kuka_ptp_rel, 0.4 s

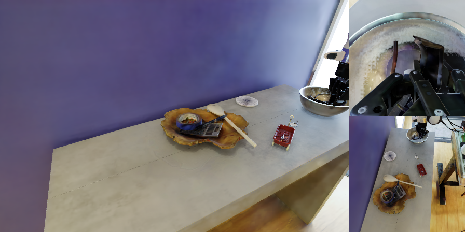R joints -34 16 11 -149 -12 163 -58, 397 -147 57, -3 1 -100, -75 66 3, 31. Camera 136 757 436, 74 -41 -54, -50 -87 -2

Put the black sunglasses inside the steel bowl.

PTP_REL {A1 0.82, A2 1.34, A3 -1.04, A4 0.28, A5 -1.10, A6 1.15, A7 0.59}
GRIP(0.0)
